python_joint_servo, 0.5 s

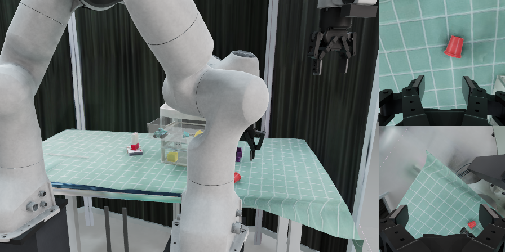R joints -30 -41 -18 -142 -13 102 56, 203 -528 373, -1 -1 -100, -61 79 0, 85. L joints -62 28 0 -112 17 146 69, 319 -314 90, 20 -3 -98, 17 99 1, 46. Camera -732 -339 468, 95 18 -26, 19 -98 0
right.servo_j([-0.527, -0.723, -0.318, -2.485, -0.228, 1.777, 0.982])
right.gripper.move(0.085)
left.servo_j([-1.087, 0.497, -0.004, -1.954, 0.295, 2.552, 1.203])
left.gripper.move(0.046)

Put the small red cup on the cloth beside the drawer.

left.servo_j([-1.077, 0.482, -0.012, -1.968, 0.280, 2.550, 1.223])
